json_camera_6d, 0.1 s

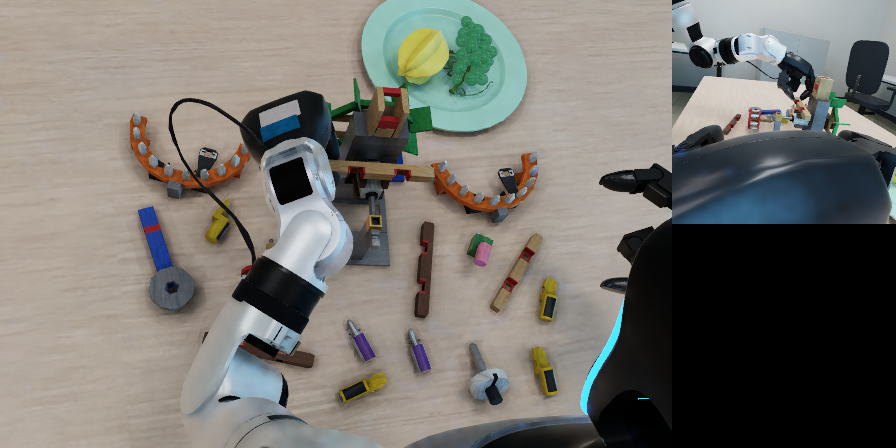R 279 2 669, -98 -17 -13, 12 -95 29, 95, tips -40 25 131, -44 135 125, -59 42 53. L -8 -60 699, 45 36 82, -5 -91 42, 12, tips 23 75 116, 24 96 119, 54 44 49. Camera 728, 19 -41 -89
{"right": {"position": [0.279, 0.002, 0.669], "rotation": [0.171, -0.264, -0.949, 0.123, -0.950, 0.287], "gripper": 0.095, "thumb": [-0.040, 0.025, 0.131], "index": [-0.044, 0.135, 0.125], "middle": [-0.059, 0.042, 0.053]}, "left": {"position": [-0.008, -0.060, 0.699], "rotation": [-0.892, 0.226, 0.392, -0.046, -0.907, 0.418], "gripper": 0.012, "thumb": [0.023, 0.075, 0.116], "index": [0.024, 0.096, 0.119], "middle": [0.054, 0.044, 0.049]}}

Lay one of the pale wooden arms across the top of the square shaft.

{"right": {"position": [0.279, 0.002, 0.669], "rotation": [0.172, -0.263, -0.949, 0.123, -0.951, 0.285], "gripper": 0.095, "thumb": [-0.040, 0.025, 0.131], "index": [-0.044, 0.135, 0.125], "middle": [-0.059, 0.042, 0.053]}, "left": {"position": [-0.011, -0.059, 0.708], "rotation": [-0.888, 0.234, 0.397, -0.048, -0.903, 0.426], "gripper": 0.000, "thumb": [0.023, 0.075, 0.116], "index": [0.024, 0.096, 0.119], "middle": [0.054, 0.044, 0.049]}}
